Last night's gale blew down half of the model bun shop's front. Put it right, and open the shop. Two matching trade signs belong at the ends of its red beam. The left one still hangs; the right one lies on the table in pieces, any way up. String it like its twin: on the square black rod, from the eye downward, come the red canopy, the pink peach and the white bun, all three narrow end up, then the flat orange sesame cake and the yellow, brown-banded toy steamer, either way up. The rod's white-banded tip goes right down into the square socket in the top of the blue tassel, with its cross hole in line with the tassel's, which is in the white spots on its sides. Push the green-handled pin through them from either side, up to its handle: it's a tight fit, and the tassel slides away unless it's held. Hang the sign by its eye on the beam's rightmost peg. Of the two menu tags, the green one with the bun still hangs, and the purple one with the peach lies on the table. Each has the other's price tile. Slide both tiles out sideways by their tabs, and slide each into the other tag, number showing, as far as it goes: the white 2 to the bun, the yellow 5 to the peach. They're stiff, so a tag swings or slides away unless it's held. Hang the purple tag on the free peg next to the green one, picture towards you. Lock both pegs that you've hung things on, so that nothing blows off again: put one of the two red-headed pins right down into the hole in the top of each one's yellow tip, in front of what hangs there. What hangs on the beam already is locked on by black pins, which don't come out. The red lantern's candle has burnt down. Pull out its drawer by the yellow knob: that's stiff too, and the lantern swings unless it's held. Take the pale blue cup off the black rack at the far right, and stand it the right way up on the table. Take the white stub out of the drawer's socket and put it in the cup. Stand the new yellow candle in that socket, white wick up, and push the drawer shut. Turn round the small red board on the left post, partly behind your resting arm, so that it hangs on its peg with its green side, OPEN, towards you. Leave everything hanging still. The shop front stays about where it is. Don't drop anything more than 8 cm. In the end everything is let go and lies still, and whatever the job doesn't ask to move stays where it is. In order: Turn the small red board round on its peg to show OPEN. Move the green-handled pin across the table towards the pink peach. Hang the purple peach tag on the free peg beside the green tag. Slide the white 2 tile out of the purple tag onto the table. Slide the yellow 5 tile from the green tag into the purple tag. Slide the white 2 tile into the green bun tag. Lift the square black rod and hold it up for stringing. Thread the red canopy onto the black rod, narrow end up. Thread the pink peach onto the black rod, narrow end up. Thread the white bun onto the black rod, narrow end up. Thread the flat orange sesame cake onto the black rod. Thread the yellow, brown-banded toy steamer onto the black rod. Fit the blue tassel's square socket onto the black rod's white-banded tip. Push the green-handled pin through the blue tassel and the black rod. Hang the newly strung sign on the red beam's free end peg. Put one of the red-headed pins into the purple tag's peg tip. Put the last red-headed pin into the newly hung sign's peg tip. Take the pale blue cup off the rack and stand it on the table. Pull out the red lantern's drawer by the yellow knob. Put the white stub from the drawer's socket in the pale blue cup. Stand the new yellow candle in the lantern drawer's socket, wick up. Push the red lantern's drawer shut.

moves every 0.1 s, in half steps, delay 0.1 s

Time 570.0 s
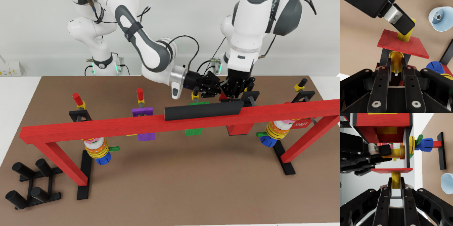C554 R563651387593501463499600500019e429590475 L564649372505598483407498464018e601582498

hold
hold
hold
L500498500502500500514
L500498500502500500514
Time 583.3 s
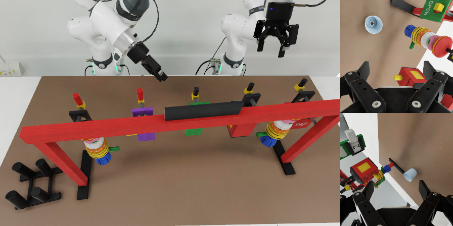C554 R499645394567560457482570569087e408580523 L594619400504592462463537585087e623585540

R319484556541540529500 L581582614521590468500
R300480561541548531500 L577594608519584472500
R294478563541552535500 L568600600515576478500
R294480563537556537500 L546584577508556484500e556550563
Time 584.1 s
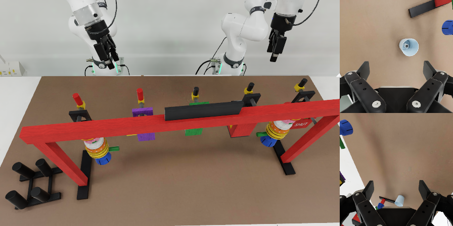C554 R449641410530589467502534594087e415591551 L609639421502597476523523595087e635594552

R329472538521554535500 L510502504496502496500
R367474527513542528500 L510500504496502496500
R395474519509534524500 L510500504
R432478510506522518500 L508500504
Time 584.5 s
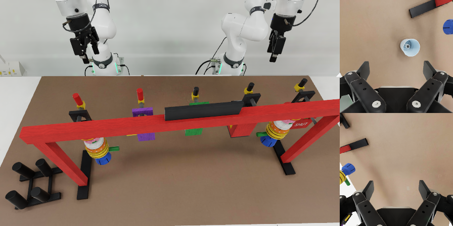C554 R428640416511596473519525595087e422594553 L609639421503597476525523594087e636594552

R454480505502516514500 L504500504
R468480501500512512500
R472482499500510510500
R472482499500510510500
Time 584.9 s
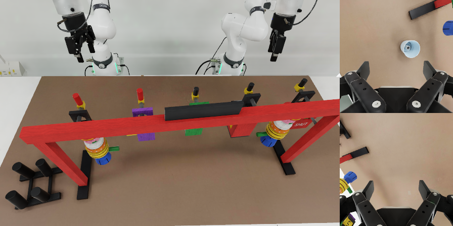C554 R424640417508596474523524594087e424594553 L610639422504597475526523594087e636595554

R472482499500508510500
R478484499500506508500 L500500496
R486488500498504506500 L500500496
R494494500 L500500496
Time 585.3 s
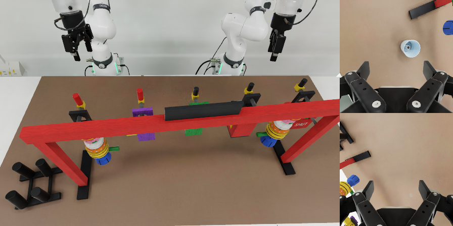C554 R421638417504596474525524594087e424594553 L610639422503597475526524594087e637595554

L500500496
L500500496
R502504500 L500500496
R500504500
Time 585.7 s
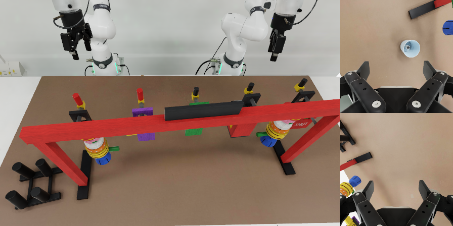C554 R420637417502596473525525593087e425595553 L610639422503597475526524594087e637595554

R500504500
hold
hold
hold
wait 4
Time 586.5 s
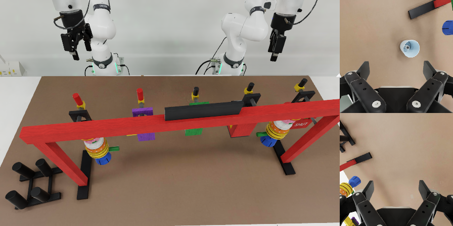C554 R420637417502596473525525593087e425595553 L610639422503597474526524594087e637595554

hold
hold
hold
hold
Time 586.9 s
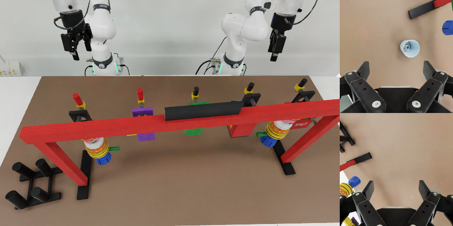C554 R420638417502596473525525593087e425595553 L610639422503597474526524594087e637595554

hold
hold
hold
hold
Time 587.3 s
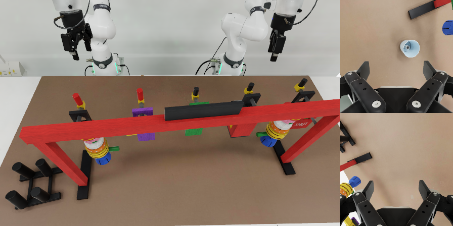C554 R420637417502596473526525593087e425595553 L610639422503597474526524594087e637595554

hold
hold
hold
hold
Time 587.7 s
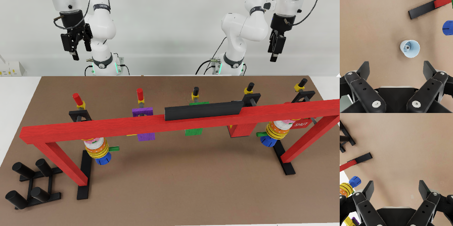C554 R420637417502596473526526593087e425595553 L610640422503597475525524594087e637595554

done
